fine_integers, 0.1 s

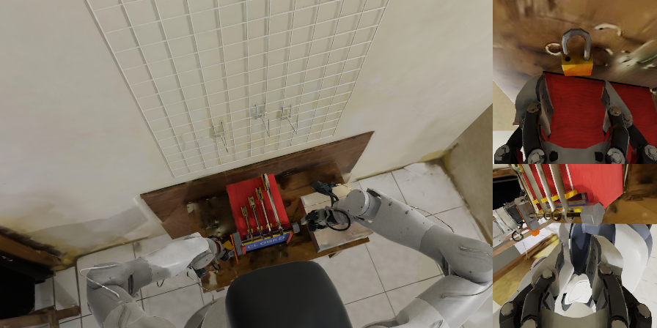R 381 -152 253, 2 59 -80, -5 -80 -60, 26. L 340 134 49, 23 -32 -92, 80 60 -1, 62. Camera 54 43 1481, 41 1 -91, 0 -100 -1
38137,-15203,25326,-25032,681,-16,2629,34024,13386,4866,12375,24783,-2622,6216

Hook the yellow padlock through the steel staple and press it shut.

38161,-15191,25354,-25030,699,-3,2504,34118,13534,4792,12386,24790,-2566,6234
